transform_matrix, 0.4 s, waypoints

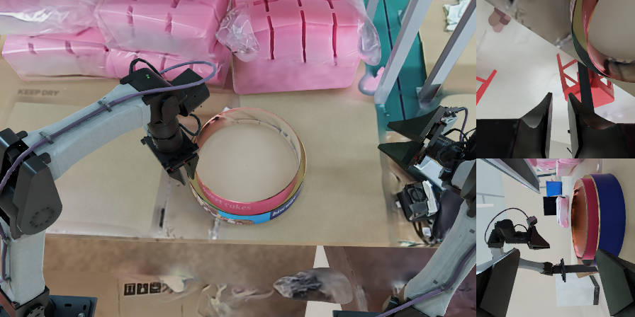R 420 -383 171, 58 82 -5, -2 -4 -100, 87. L 283 73 203, -4 -1 -100, 63 -78 -2, 17. Camera -86 -83 987, 47 5 -88, 5 -100 -3
right matrix: 0.816 -0.024 0.577 0.420 -0.578 -0.039 0.815 -0.383 0.002 -0.999 -0.046 0.171; gripper: 0.087
left matrix: 0.778 0.627 -0.040 0.283 0.627 -0.779 -0.007 0.073 -0.035 -0.019 -0.999 0.203; gripper: 0.017

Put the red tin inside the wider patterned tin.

right matrix: 0.816 -0.024 0.577 0.420 -0.577 -0.039 0.816 -0.383 0.003 -0.999 -0.045 0.171
left matrix: 0.778 0.627 -0.043 0.283 0.627 -0.779 -0.004 0.073 -0.036 -0.024 -0.999 0.201; gripper: 0.018
